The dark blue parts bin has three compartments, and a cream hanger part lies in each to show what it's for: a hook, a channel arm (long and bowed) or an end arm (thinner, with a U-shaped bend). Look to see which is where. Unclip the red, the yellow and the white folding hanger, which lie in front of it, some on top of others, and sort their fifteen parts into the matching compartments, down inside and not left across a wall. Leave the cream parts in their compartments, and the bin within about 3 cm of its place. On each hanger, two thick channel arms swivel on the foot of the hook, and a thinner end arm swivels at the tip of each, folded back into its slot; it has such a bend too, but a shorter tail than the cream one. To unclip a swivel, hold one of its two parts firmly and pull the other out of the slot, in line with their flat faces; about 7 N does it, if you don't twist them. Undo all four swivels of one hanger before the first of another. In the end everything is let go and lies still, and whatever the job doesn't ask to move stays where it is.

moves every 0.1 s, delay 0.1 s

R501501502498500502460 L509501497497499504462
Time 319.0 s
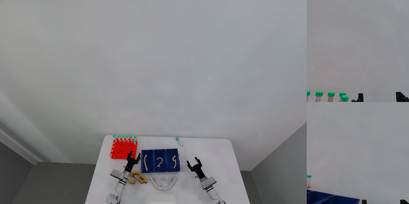C547 R564797381460497592592495539064e582753285 L459788391536487592591483462064e437749296

R502502504495500504460 L518502494494498508462
R504502506492499505468 L531496493490498512474e510445570
R505502506490499505487e487512468 L538494491488497516492e520443561
R503503501494501502500 L529493493491499511500e517460538
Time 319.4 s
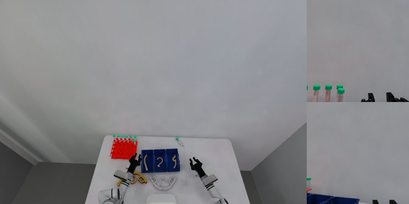C547 R565797383459504591591507540021e580754281 L467791388533503594594493467027e439738310

R502503502494500503500 L530495492491500510500
R502504504491499506500 L530500491489498513500
R503501504495500503500 L524499494492500508500
R504501503494500503500 L523500493492500508500
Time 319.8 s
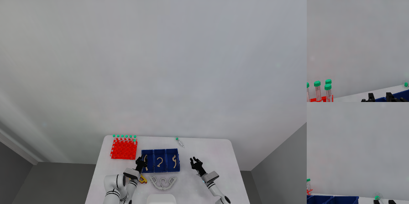C547 R566798384459509591591515540020e579756277 L477790385531518593595501469026e447725321

R505502504490499506500 L525504490489499513500
R506502506488499506500 L536504485485501513500
R507502506488500506500 L534503486485500513500
R507500505488500505500e519495493 L533503486485501512500e523462505
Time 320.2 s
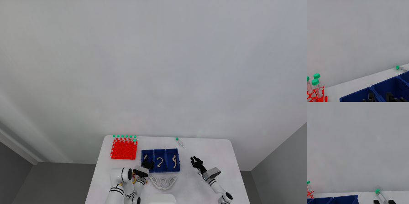C547 R567799386457518588588530537020e581755275 L488792380525539589594512469026e456712325

R507500504487499505500e524492495 L532504485485502512500e522463502
R509499504486500506500 L528505485484503511500
R508500504485500506500 L529505484484503510500
R505499503485499505500 L527505484484504509500
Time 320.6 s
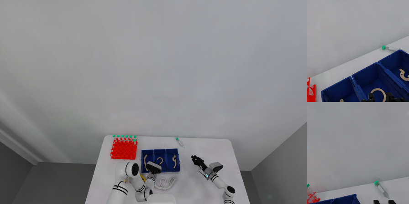C547 R569799388453533582583549527020e591752274 L501796372518565574590521461026e466696326

R505497503484499505500 L526506484484505508500
R504495502483499504500 L522506484484506506500
R503495501483500504500 L521507483484507504500
R501494500483500503500 L517507484484508502500
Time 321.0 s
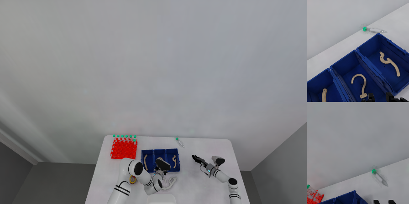C547 R569799388449548572577563512020e600745278 L511800365516582555583519447026e471685323

R500495498483500503500 L514508484485508501500
R497494496483500501500 L510508484487509500500
R495494493482500501500 L509509483487510499500
R491494491482500500500 L504509484489510498500
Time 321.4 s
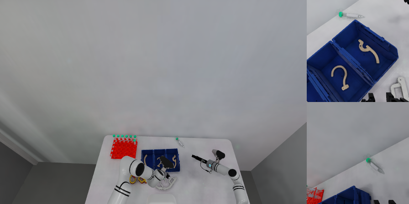C547 R567797385448563557573568492020e608737285 L514804357520592534573509432026e473680322

R490495490482502500500 L506508484490510496500
R487495488482502498500 L501510482491511496500
R486496486482503497500 L499510484492510496500e523505488
R482497484483503496500 L497511482493512497500e511506496
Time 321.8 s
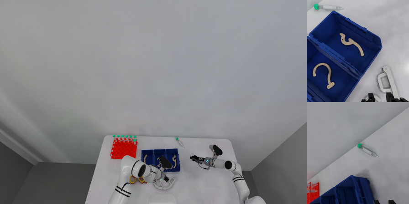C547 R563797381450575543572564472020e611729292 L514807352529593522565498424026e474680321

R480498482483504495500 L500510479496517498500
R477499480484505494500 L498509482497510495500
R475500481485505493500 L494507489500507496500
R475502480486505493500 L493506489500504497500
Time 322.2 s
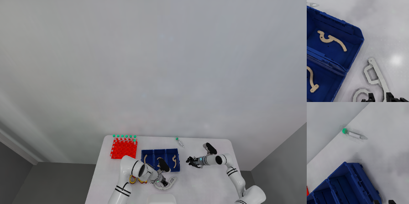C547 R554797371459588524571547448020e609722302 L514811344538592511547491412026e468684324

R475502482487505493500 L493506492501503498500
R476503482489504493500 L495505493501501498500
R476503483490504494500 L493505494501500499500
R477503484491505494500 L492504495502500500500
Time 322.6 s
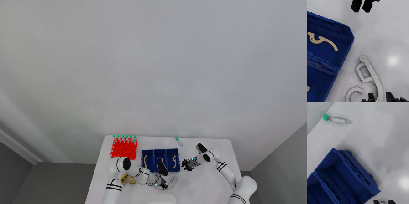C547 R545799364470595511569530435020e602719311 L514813341541591511542492410026e452691328

R478504485491505494500 L496504494503500500500e471522500
R480504486493504494500 L498503494
R481504486493505495500 L498503494502500500500
R483504487494504495500 L500502495502499500500e487515498
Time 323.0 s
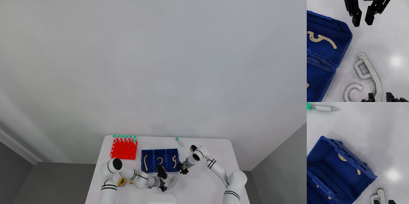C547 R538800359477597503566518427020e595719317 L513813339541590514542495409026e443698329

R484504489494504495500 L500502494502499500500
R490503493497502497500 L499502495
R491502494498501498500 L501502495
R492503493497502497500 L501501496501500500500
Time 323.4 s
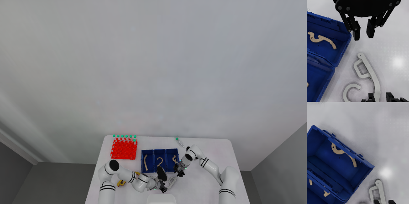C547 R533802354483598498562509422020e587719321 L513814338541590517543497410026e439703328

R492502495497502498500 L502501496
R494502496498502498500 L501501496501499500500
R495502495498502498500 L501500497
R494502495498501498500 L501501496
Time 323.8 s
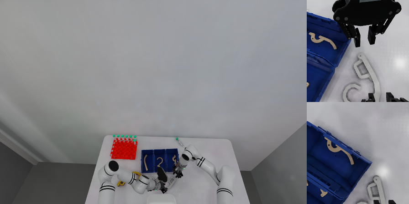C547 R530802352485599495560504420020e583719322 L514814337541589519544499410026e439705328

R495501496 L501501497
R495501497499501498500 L502501497501500500500
R496502496498502498500 L502500497
R495502496 L501501496
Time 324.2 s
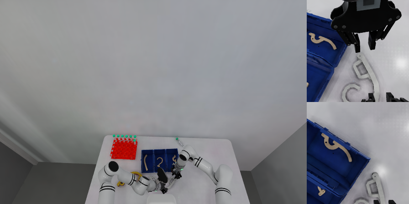C547 R529803351487599493558502419020e581719323 L514814337541589520544500410026e439706327

R497501497 L501500498
hold
hold
hold
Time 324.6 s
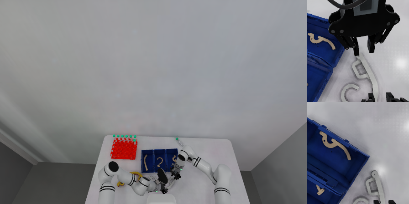C547 R528803350488599492558501418020e580719323 L514814336541589520544500410026e439707327

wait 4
L502505502500499500500
L505511505
L508517506
L509520505
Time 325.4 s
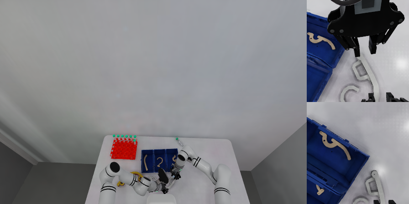C547 R528803350488599492558501418020e580719323 L516818338540589521545500411026e441709327

L509519503
L507517502
L506514501
L504511501
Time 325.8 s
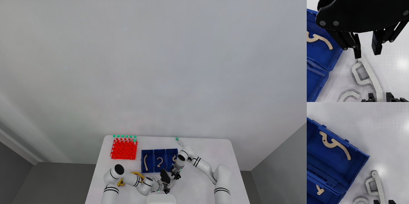C547 R528803350488599492558501418020e580719323 L519823339540589520545500411026e445713326

L503507501500499500493
L502506501500499500493
L501503501500500500476
L500501501501500500479
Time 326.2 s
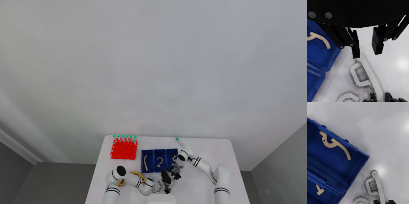C547 R528803350488599492558501418020e580719323 L520826339540589520545500411012e447716325

L500500501501500500489
L499501500500500500489
L499501500500500500489
R501499501500501499500 L499497500500502500490
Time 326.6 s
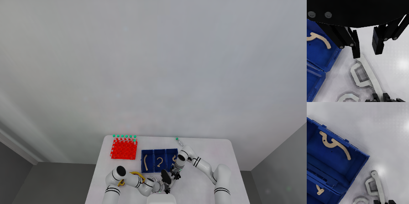C547 R528803350488599492558501418020e580719323 L520826339540589521545500411012e446716325

R501498501500503499500 L498492500
R502496502500504500500 L497484500500504500490
R503495502500505500500 L495479501500505500490
R504494503500506500500 L495475503501506500490
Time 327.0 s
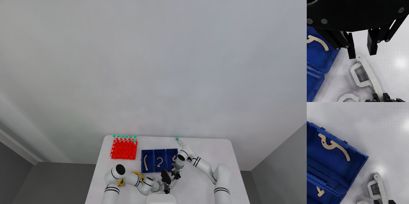C547 R528802351488599493554500416020e580719323 L519822338541589518541500409012e446711327

R504494503500506500500 L495474502501507500490
R504494503500507500500 L495475502501509500490e506461505
R503495503499507500500 L495476504501509500490e511458503
R503495503499506500500 L498476505501510499490
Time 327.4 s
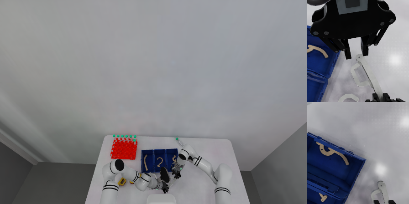C547 R529800352488599493546500411020e581718323 L517812338543589513530500405012e448696328

R503495503500507500500 L500477505501511499490
R503496503501507500500 L501480507501512500490
R503497502500507500500 L504481509501514499490
R503498502500508500500 L508486511501516499490
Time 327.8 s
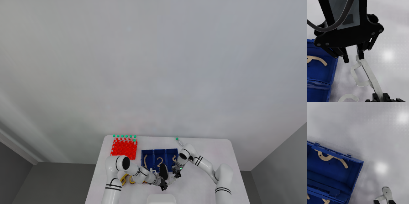C547 R530799352488599494538500408020e581718323 L515806339544589507516500401012e456684327

R503499503500507500500 L508491508501516499490
R503500502500504500500 L506496504501511500490
R503501502500504500500 L504500503500509500490
R503502502500505500500 L504502504500510500490
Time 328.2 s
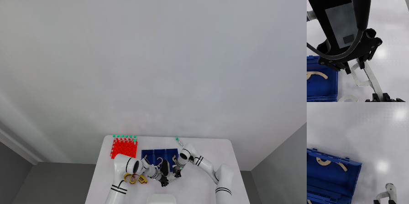C547 R530798353487599495530499405020e582718323 L517803342545589499497500400012e467681324

R502502501500504500500 L504502504500508500490
R500502501500503501500 L503502502500507500490
R500502501500503501500 L502503502500507500490
R500503501500504500500 L502504503500506500490
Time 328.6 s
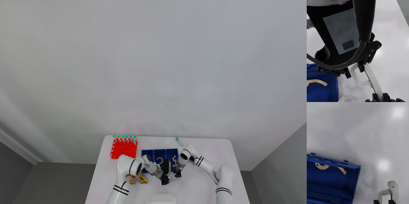C547 R531799353487599496525499403020e582719323 L519804344545589494486501401012e470684324

R500503501500503500500 L502505502500505500490
L501503501
hold
hold
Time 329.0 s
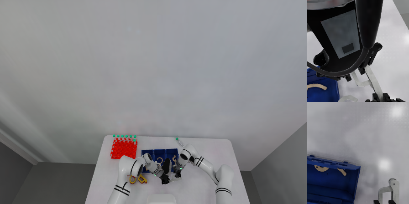C547 R531800353487599496523499403020e582719322 L519805344545589492482501402012e470686324

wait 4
R499505500
R498511501501499501500
R498515500
R499515499
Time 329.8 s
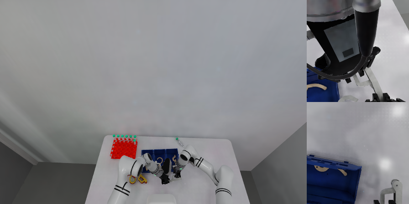C547 R531803354486599497523500403020e582721322 L519805345545589492482501402012e470686324

R498512499500500500492
R498509499501500500492
R499504499500500500482
R500501499500500500486
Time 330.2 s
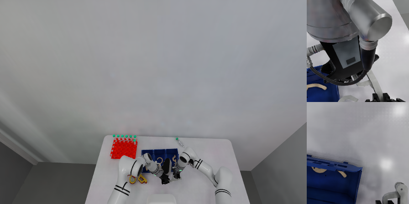C547 R530807354486599498523501403007e582723321 L519805344545589492482501402012e470686324

R499500500500500500494
R499499500500500500494
R499499500500500500494
R500499503500502500494
R501499505500505500494
R502499508500507500494
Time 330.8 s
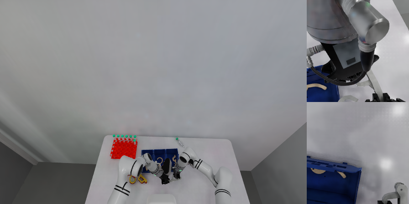C547 R530807354486599498520500402007e581723321 L519805345545589492482501402012e470686324

R503500509501507500494
R502500507501504500494
R502500508501503500494
R503499510501504500494
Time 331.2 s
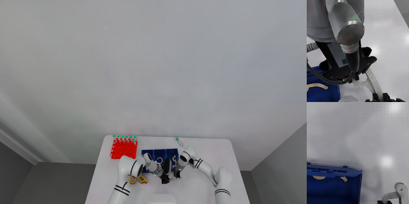C547 R531807355486599498513500401007e581723321 L519805345545589493482501402012e470686324

R503499511501504500494
R503499511501503500494
R502499510501502500494
R501499505 L500500502
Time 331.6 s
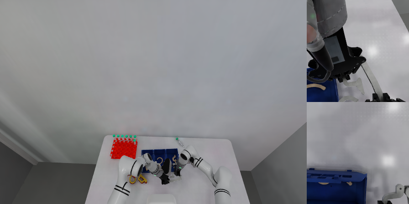C547 R532807359486599499508500400007e581723321 L519805344545589492481500402012e470686324

R499499502 L500500502
L500500502
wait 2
R500494505502496500494 L499501501500502500490
R500488510504492500494 L498503500500505500490
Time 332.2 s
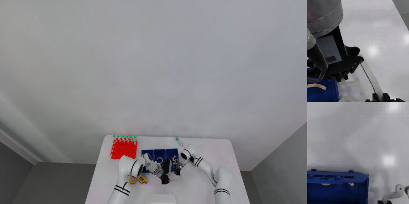C547 R532807360486599500510501401007e580722322 L519805345545589492481501402012e470687324

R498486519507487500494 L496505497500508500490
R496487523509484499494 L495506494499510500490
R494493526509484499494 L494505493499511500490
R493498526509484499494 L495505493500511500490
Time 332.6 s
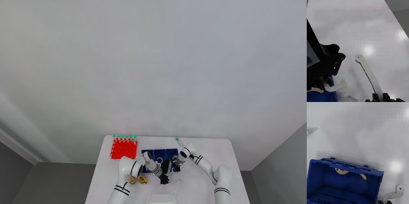C547 R530802367485599507529511405007e580720323 L518806344544589487471501404012e470690324

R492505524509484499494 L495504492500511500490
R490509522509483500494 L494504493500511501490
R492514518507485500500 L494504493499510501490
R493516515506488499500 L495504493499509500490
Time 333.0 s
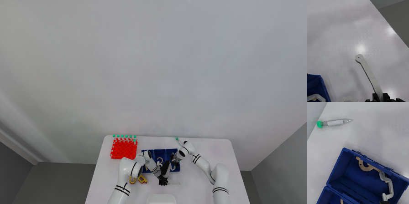C547 R527804377483597516551522417000e577720324 L515808341541589481457501410012e470693325

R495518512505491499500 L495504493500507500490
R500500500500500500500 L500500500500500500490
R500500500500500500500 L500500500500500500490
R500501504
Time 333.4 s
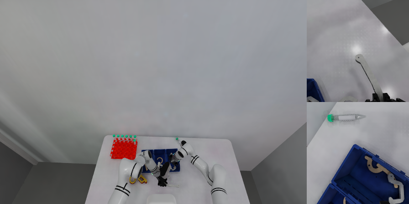C547 R525808380482597518558525423000e574721324 L515809340540589478452501413012e469695325

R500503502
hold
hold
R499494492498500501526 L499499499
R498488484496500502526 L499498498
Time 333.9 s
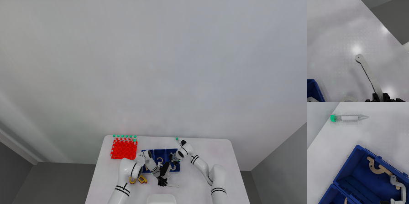C547 R525808379482597518559525423005e575721324 L514809340540589478451501413012e469695325

R499483478494501502520 L498498497
R500482476494501502500 L499497497
R499483475494500503500 L499497496
R499486476494500503500 L499497497
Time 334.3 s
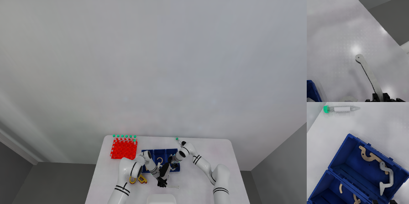C547 R523802371479597511558522422025e578720323 L514808338540589478450500413012e469693325

R499489476493501502500 L498497497
R498490476493501502500 L498496497
R497492477493501503500 L499496497
R497494478494501503500 L499497497
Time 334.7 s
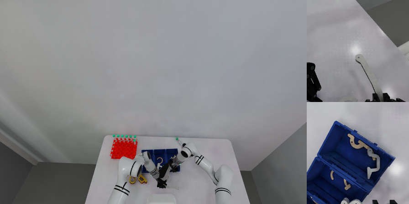C547 R522797361475597502557516419025e581719323 L513807336540589478450500413012e469691325

R498497479494501503500 L498497497
R497498480493500503500 L498497497
R498501481493501503500 L499497498
R497502483493501503500 L499497497
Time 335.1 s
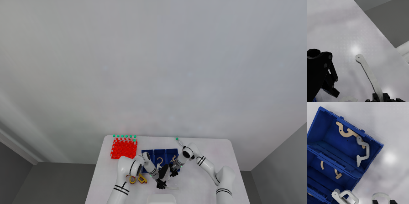C547 R520796352470595493556511418025e583721322 L512806335540589478451500413012e469688325

R496504483493500502500 L499497497
R496504487494500502500 L499498498
R497503491496500502500
R498503493496501502500 L500499499
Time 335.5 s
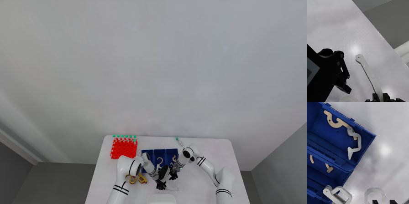C547 R519797347468593486555506417025e583722321 L512805334540589478451500413012e468687325

R498504493496501501500 L500498499
R499503494497500501500
R499503494497500501500 L499499500
R499503495496500502500 L499499499
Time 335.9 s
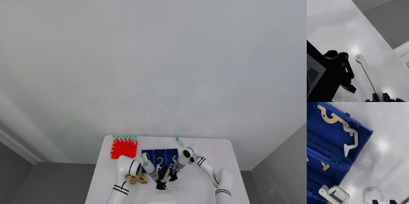C547 R518798345466592482555504416025e582723321 L512805333540589478451501413012e468686325

R498504494496500502500
R498504495496501501500 L500499499
R498502496
hold
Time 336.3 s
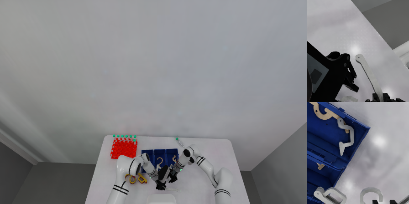C547 R518800344464591478554501416025e581724321 L511805332540589478451500413012e468686325

hold
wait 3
R498504498
R496509497499499500500
R495513497
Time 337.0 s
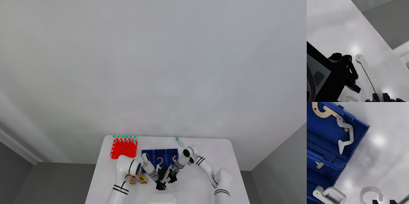C547 R517801343464591477555500416025e580724321 L512805333540589478451501413012e468686325

R495514497
R497509498
R499507498500500500494
R499507499501500500494
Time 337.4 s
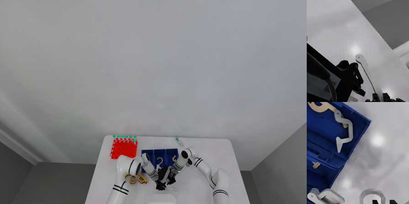C547 R515805342464590476555500417024e578726320 L512805333540589478451501413012e468686325

R500505499500500500477
R500502500500500500480
R501501500500500500490
R500500500500500500495
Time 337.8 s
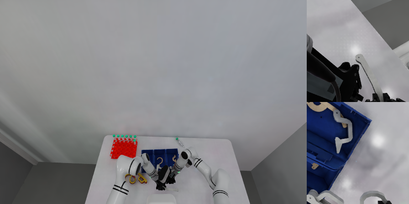C547 R515806342464590476555500417006e578727320 L512805333540589478451501413012e468686325

R500500500500500500495
R500500500500500500495
L501499500499497499490
L503499499498495498490
L504499498498493498490
L505499496499492499490
